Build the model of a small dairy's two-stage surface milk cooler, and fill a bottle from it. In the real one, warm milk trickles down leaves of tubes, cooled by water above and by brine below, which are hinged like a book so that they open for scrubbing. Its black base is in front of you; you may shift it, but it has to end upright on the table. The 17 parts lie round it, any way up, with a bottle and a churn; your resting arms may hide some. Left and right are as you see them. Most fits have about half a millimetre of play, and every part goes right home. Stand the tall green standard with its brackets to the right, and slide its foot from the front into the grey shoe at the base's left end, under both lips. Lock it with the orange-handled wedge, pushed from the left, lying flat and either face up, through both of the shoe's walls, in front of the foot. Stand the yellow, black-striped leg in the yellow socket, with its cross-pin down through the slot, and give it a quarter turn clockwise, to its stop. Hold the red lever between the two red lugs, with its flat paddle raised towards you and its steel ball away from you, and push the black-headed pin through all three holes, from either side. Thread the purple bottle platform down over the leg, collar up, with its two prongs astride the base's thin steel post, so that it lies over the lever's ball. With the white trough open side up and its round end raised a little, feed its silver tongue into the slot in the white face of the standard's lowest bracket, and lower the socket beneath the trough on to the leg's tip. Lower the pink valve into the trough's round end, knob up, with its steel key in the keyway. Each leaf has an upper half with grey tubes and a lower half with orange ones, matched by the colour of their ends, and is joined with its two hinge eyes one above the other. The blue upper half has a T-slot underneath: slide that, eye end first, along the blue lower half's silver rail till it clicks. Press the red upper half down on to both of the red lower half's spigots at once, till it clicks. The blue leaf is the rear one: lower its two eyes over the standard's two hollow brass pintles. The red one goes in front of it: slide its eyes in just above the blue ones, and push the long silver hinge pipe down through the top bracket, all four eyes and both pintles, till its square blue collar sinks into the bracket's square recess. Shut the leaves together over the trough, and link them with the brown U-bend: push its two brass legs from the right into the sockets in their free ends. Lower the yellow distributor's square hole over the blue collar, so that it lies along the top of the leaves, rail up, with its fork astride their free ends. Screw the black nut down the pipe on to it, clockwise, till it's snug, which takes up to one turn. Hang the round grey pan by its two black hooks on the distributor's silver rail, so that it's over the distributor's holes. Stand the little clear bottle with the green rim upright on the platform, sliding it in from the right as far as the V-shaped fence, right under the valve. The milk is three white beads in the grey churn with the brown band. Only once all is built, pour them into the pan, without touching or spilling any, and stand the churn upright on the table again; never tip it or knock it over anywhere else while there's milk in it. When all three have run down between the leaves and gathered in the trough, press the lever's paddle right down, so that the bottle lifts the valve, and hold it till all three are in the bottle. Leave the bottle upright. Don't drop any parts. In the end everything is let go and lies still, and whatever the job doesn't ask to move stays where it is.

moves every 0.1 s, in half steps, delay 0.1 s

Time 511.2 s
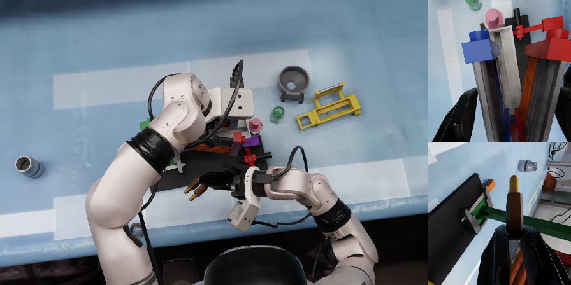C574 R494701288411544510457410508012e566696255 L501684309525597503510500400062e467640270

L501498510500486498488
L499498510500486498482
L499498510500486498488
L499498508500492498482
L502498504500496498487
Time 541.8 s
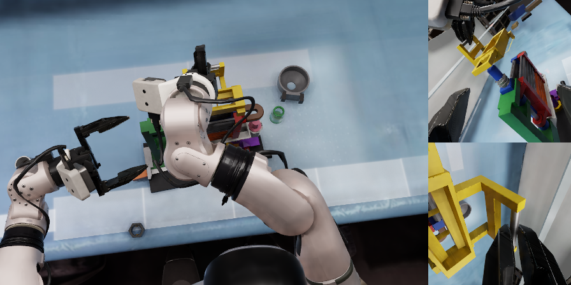C574 R497651325510567573487428568007e523631268 L468665296591506540530558424082e432655236

hold
hold
hold
hold
R500510500
R500516500
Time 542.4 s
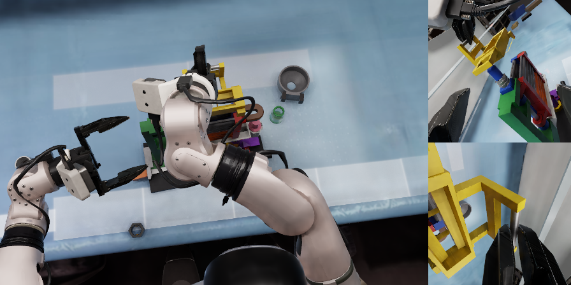C574 R497651324510568573486428568007e524631268 L468665296591506540530558424082e432655236

R500526502
R500528502
R500520500
R500516500
R500518502
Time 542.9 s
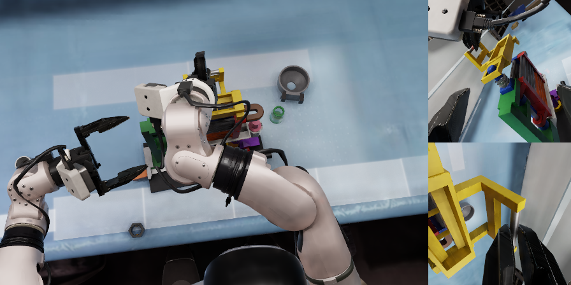C574 R497655324510568573486428568007e524633269 L468665296591506540530558424082e432655236

R500520502
R500518500
R500518500
R500518500
R498514502
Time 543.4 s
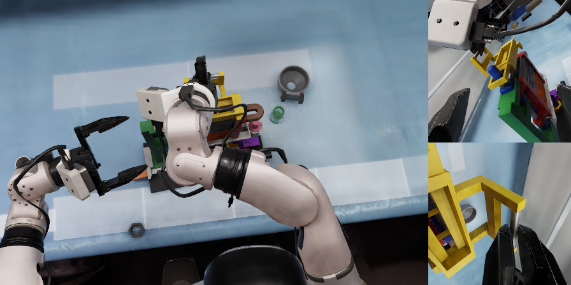C574 R497659324510568573486429569007e525634270 L468665296591506540530558424082e432655236

R498508502
hold
hold
hold
hold
hold
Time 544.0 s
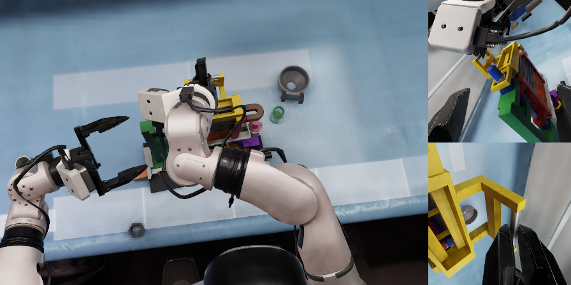C574 R497660324510568573486429569007e525635271 L468665296591506540530558424082e432655236

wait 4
R500502500
R500506500
R500508500
R500508498
R500506498
R500506500
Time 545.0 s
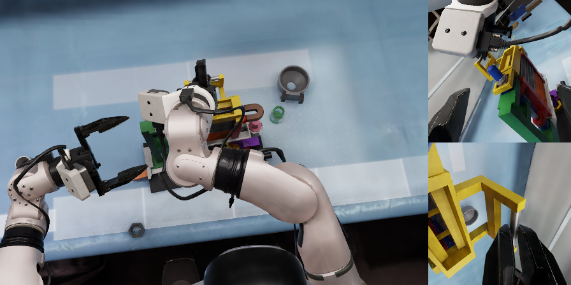C574 R497662324510568573486429569007e525635271 L468665296591506540530558424082e432655236

R500506502
R500508500
R500508500
R500506500
hold
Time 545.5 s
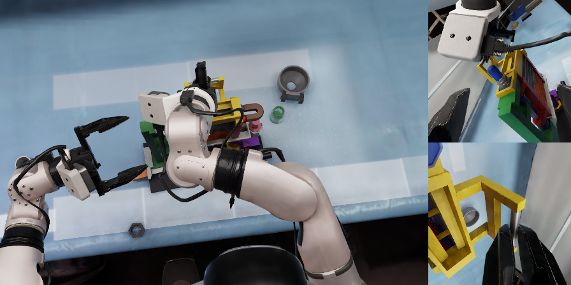C574 R497663325510568573486428569007e525636272 L468665296591506540530558424082e432655236

hold
hold
R500502500500500500516
R500502498500500500516
R500500498500500500512
hold
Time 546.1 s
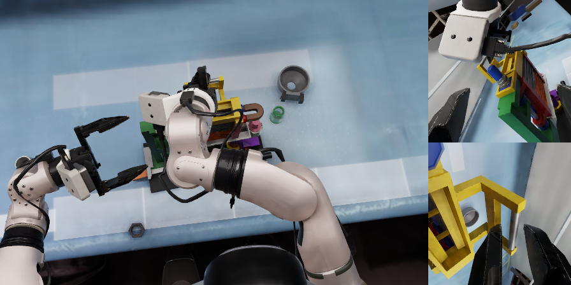C574 R497664324510568573486428568020e525636272 L468665296591506540530558424082e432655236

hold
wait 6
R498484486
R495470471
R494464465
R496472463
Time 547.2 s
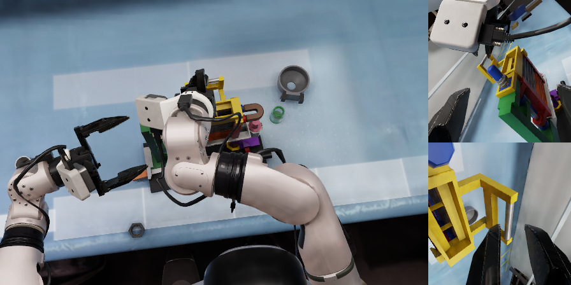C574 R496659321509567574486427567021e525634270 L468665296591506540530558424082e432655236

R500486478
R503500490
R504506500
R504504500
R504504500
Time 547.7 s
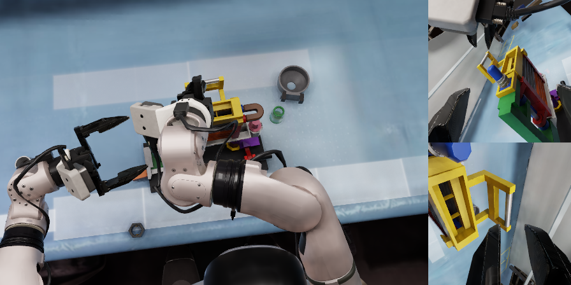C574 R496656318509567574486428568021e525631268 L468665296591506540530558424082e432655236

R504504500
R502504502
hold
hold
hold
hold
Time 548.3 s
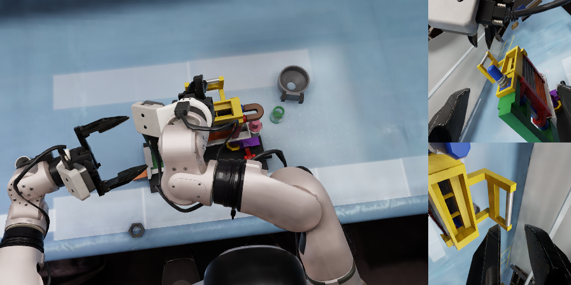C574 R496657318510568573486428568021e526631268 L468665296591506540530558424082e432655236

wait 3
R521502510498504500500
R542502523494510501500
R561506531490514501500
R569512532488518501500
R565512529490516501500
R566514525488516501500
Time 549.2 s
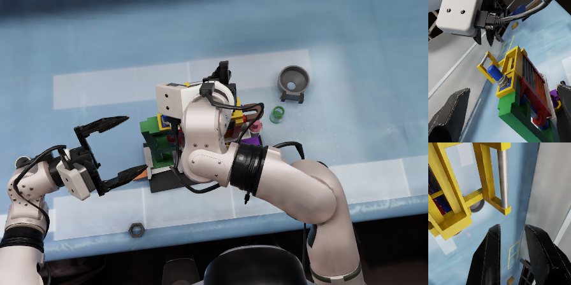C574 R507658324516572568494432573021e531631271 L468665296591506540530558424082e432655236

R568518524488516503500
R574520522486518502500
R551514514490512501500e518494500
R549518509490512501500e518494500
R558526506486514502500
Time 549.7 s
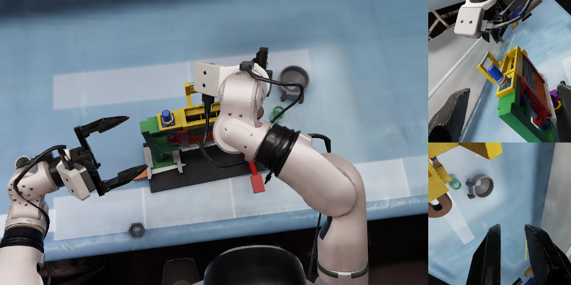C574 R522662328523578558504439579021e538632274 L468665296591506540530558424082e432655236

R572532508484518502500
R548522503488512501500
R545526497488512501500
R551534494486514502500
R563546491482518502500
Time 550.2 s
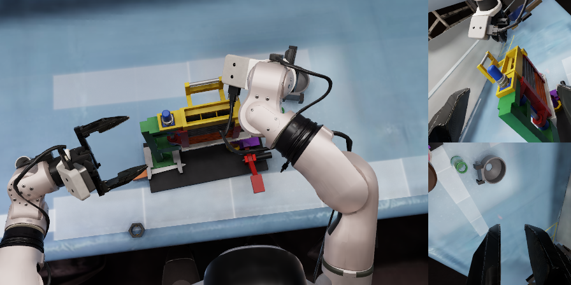C574 R535669330528584547515448584021e543633275 L468665296591506540530558424082e432655236

R541532490486512500500
R538532484484510500500
R543540478482514502500
R553552474477516504500
R532534481486510502500e510500499
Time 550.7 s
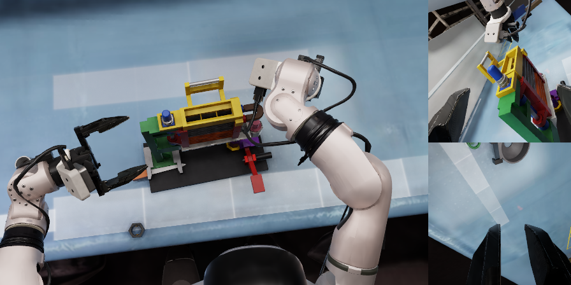C574 R547679327532589531526460588021e549637277 L468665296591506540530558424082e432655236

R529532477484510500508e508498499
R532542469480512500508
R542552462478516502505
R543552456476518501505
R539550452476518501505
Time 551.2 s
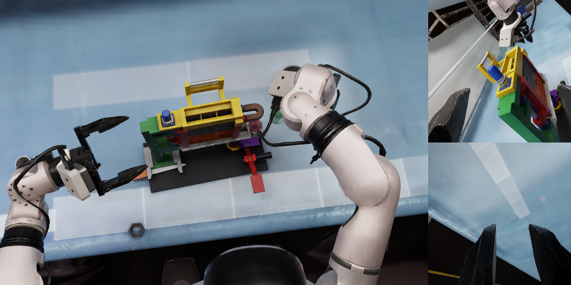C574 R556689320535593514536474590030e554639277 L468665296591506540530558424082e432655236

R533546451476518501500
R532544447476518501505
R530544443476518499500
R530542443476516499500
R527540441476516499505
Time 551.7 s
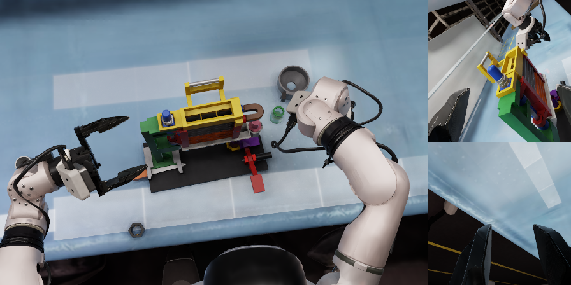C574 R565700309535593491548490587037e559644278 L468665296591506540530558424082e432655236

R525538436474518501500e512508497
R521534438476516499500e508506499
R519534434474516501500
R516534429472516501500
R516532431474514501500
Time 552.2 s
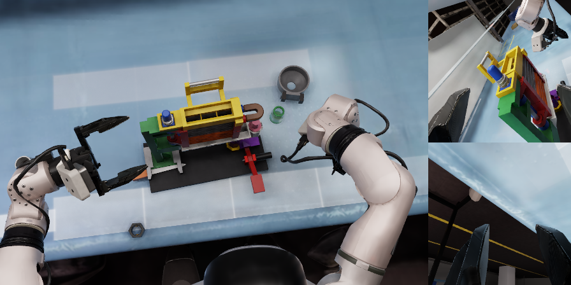C574 R571708295533589469559506581041e562647277 L468665296591506540530558424082e432655236

R508528430474512503508
R502528426471512505508
R498526427471510505505
R492524427471506509505
R484524424470504513500
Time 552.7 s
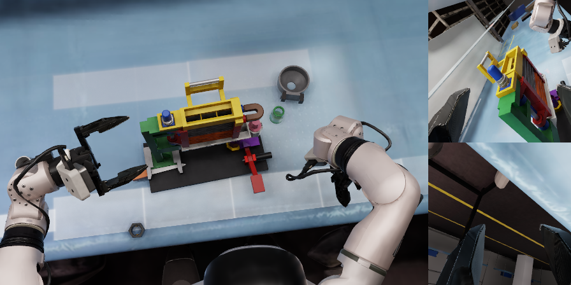C574 R573715280528581448565523572050e566651276 L468665296591506540530558424082e432655236

R481522432474502513500
R467520436476498519500
R459518435473496523500e502512500
R461514448480496522500e498508502
R453514451481490526507
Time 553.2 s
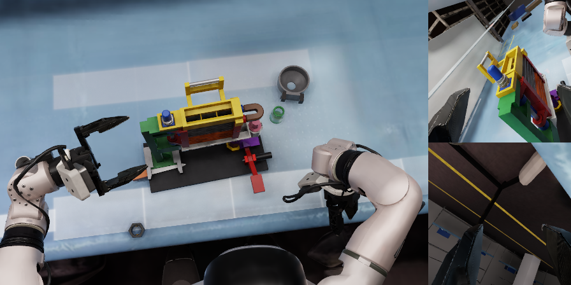C574 R569720266519572434561544566053e568656276 L468665296591506540530558424082e432655236

R443514448480486532507
R429512452484482540507
R422510461489482545500
R421506469493482546506
R418504473495482546500
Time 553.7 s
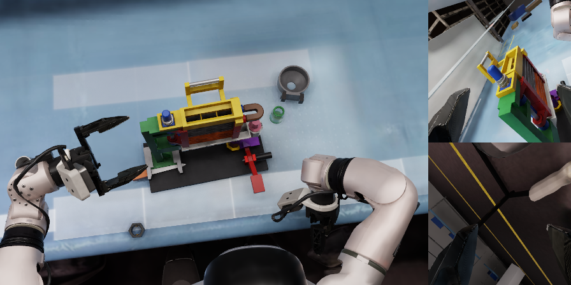C574 R557724257510569428541563566063e568658276 L468665296591506540530558424082e432655236

R418500477499482546505
R418500477501482546500
R416498479503482547505
R416498481503482547500
R415498485507484547506
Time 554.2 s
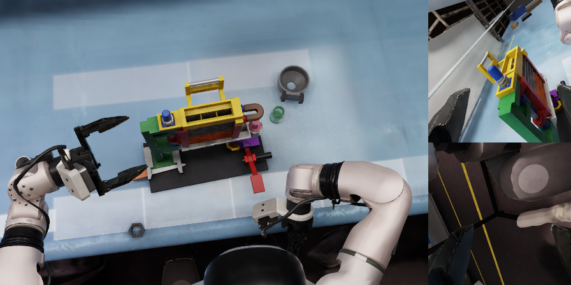C574 R541726253497571430511570571070e567661276 L468665296591506540530558424082e432655236

R413498484509486549500
R411498486511490547505
R409498490513492548500
R406496496515494548505
R404496498517496548500
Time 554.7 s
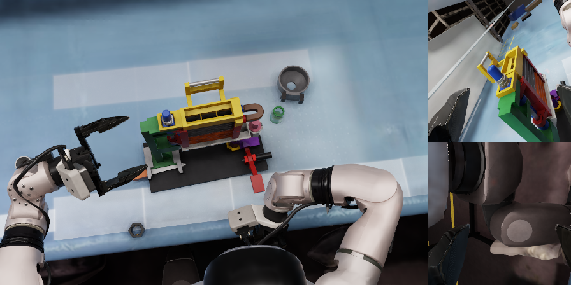C574 R524728252479574436484562577078e565665277 L468665296591506540530558424082e432655236

R403496503519500546505
R405496506519504544500
R433494505513502532500
R432494511515506530500
R424496514519508532500
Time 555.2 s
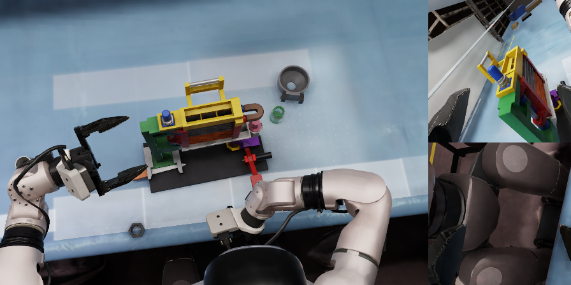C574 R507729253457573446470545584083e562671276 L468665296591506540530558424082e432655236

R437494509515506528500
R434496515517510526500
R426496518519514530500
R438494513514510524500
R438490517515514526500
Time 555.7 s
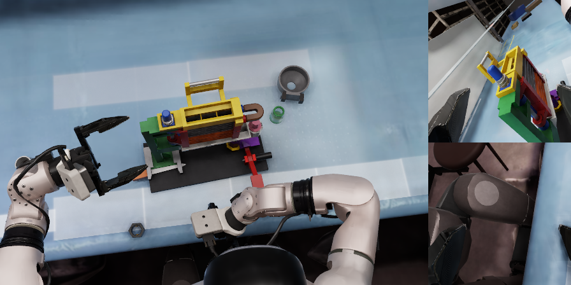C574 R494731257441570460471528591083e559677275 L468665296591506540530558424082e432655236

R425488522519518530500
R440486516514514524500
R440482520513514526500
R433478521515518528500
R440478514511514525500
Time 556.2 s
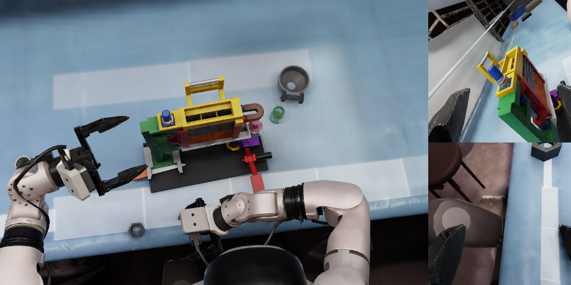C574 R482732262427564476480513597083e556682273 L468665296591506540530558424082e432655236

R448476512510514523500
R450476513510512521500
R451476509508512521500
R455476507506510519500
R468478502504506515500
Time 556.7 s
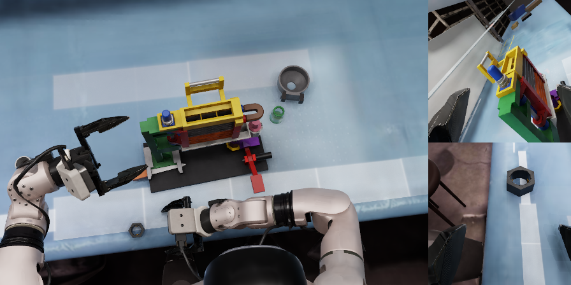C574 R473731265418556489489503599083e552686271 L468665296591506540530558424082e432655236

R472480501503504512500
R472482497501502510500
R472484495499502510500
R472484495499502510500
R472484495501502510500
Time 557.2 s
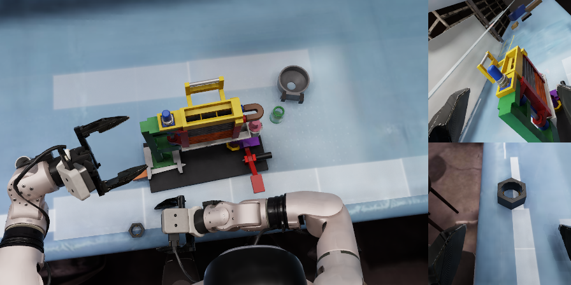C574 R469732266416553494493500600083e550688270 L468665296591506540530558424082e432655236

R472484495501502510500
R478484496499500510500
R485482494497500508500
R489480493497498508500
R487480489497498508500
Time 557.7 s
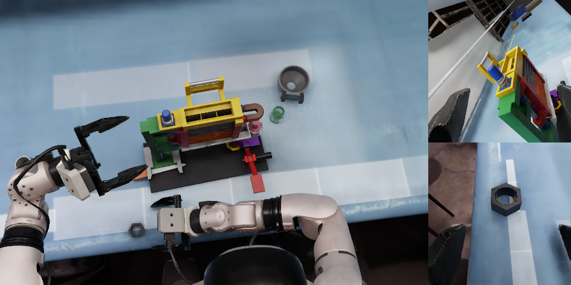C574 R467732267415552497495499600083e548689269 L468665296591506540530558424082e432655236

R487480489497498508500
R487480489497498508500
R491482491497498506500
R495490493
R496494496
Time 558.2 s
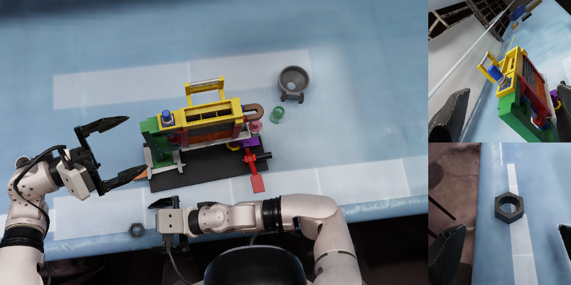C574 R465730266413550496495499600083e548689269 L468665296591506540530558424082e432655236

hold
hold
hold
hold
R486508498500498500465
R476512497500498500465
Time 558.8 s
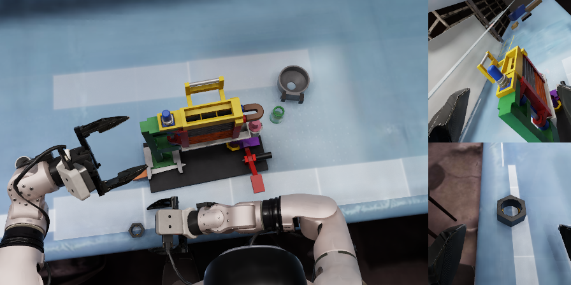C574 R465730266413549495494500600077e547690269 L468665296591506540530558424082e432655236

R474516503502500500478
R481516506502500498495
R486514502
R488514503
R492510501
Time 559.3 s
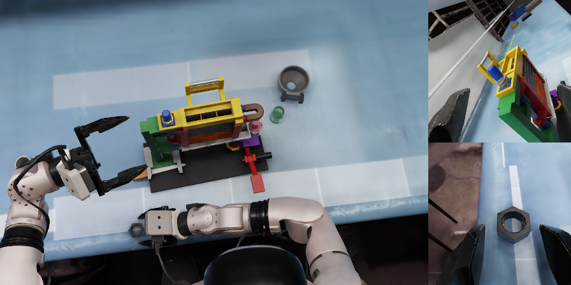C574 R459732265413549494494501600049e542691268 L468665296591506540530558424082e432655236

R492510501
R492510499
R488512499
R494512499
R498508500
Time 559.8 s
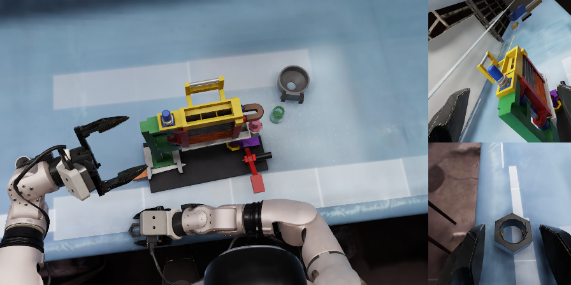C574 R457733265413549495494501600049e539691267 L468665296591506540530558424082e432655236

R502506500
R502504498
R502504498
R500504496
R500504498
hold
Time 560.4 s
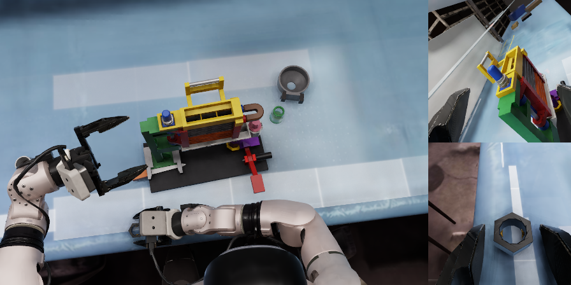C574 R457734266413549495494500600049e538691266 L468665296591506540530558424082e432655236

hold
hold
R500500498500500500460
R500500500500500500460
R500500500500500500466
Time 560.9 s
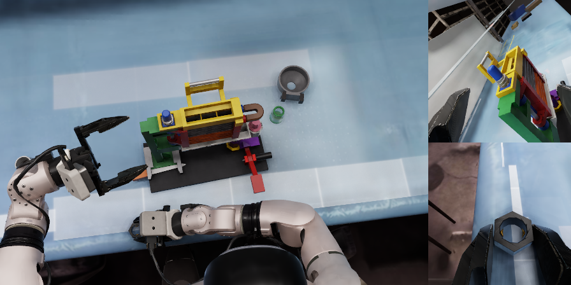C574 R457734265413550495494500600032e538691266 L468665296591506540530558424082e432655236

R500500500500500500470
R500498500500500500471
R500500500500500500471
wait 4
L528496497504512498500
R502500500 L555490492506524497500
L576482486510534497500
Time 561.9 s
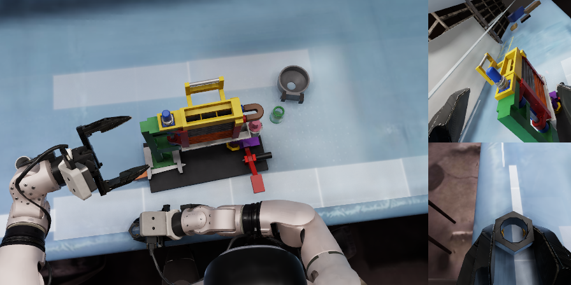C574 R457734265413549494494500600030e538691266 L471665296593505537528558423082e432656237

L580480483512536499500
L566486483510530501500
L565484479510528501500
L569480475512530499500
L561482476512528499500
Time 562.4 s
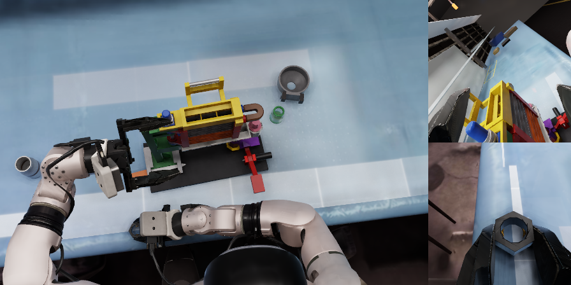C574 R457734265413549494493500600030e538691266 L486661292599502514510563423082e434657244

L561482474514528502500
L566478469514530502500
L562480471514528502500
L560482466510528503500e517508528
L564482463510530505500e519506530
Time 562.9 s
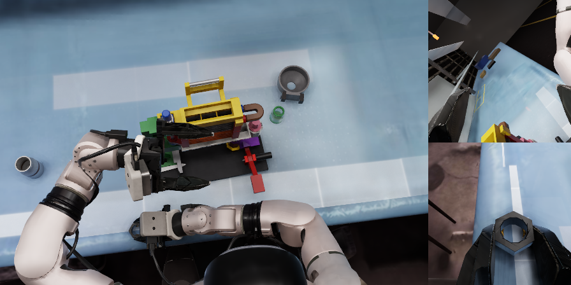C574 R457734265413549494493500600030e538691266 L500658287600501493494570429082e437658251

L565480461510530505500
L567486461505528513500
L569492459500526518500
L549498471496516514500
L520512498494498521500
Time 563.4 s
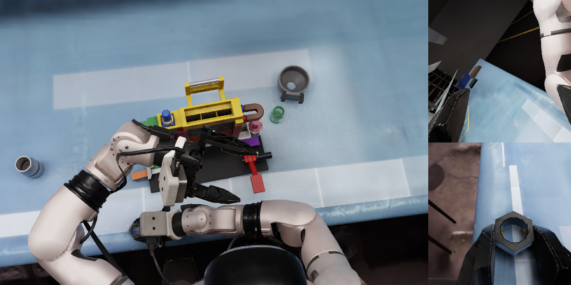C574 R457734265413549494493500600030e538691266 L514654279596508472475571435082e442657257

L504518519493486529500
L482520534492476533500
L465522542493470531500
L446518548493464525500
L440512548496464522500
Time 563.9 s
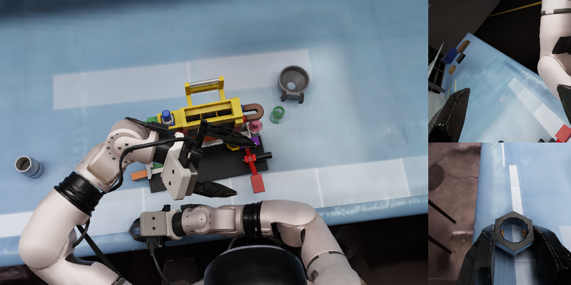C574 R457734265413549494493500600030e538691266 L511657284595526486472562427082e440652255

L456508535498474514500
L454504533499474512500
L442504534498470514500
L446502530499472512500
R500480500 L445502526497474512500e489500475
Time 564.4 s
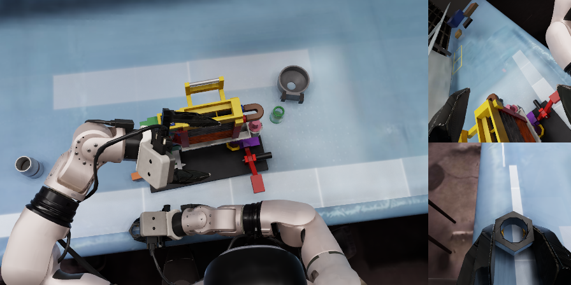C574 R457734265413549494493500600030e538691267 L498659292593537507484557420082e437649248

R500462500 L435500527497470512500e489502473
R498456502 L439494526499472510500
R497440508 L440490520501472508500
R502428514500504502490 L434494519497470508500
R502428514 L436494515497472508500
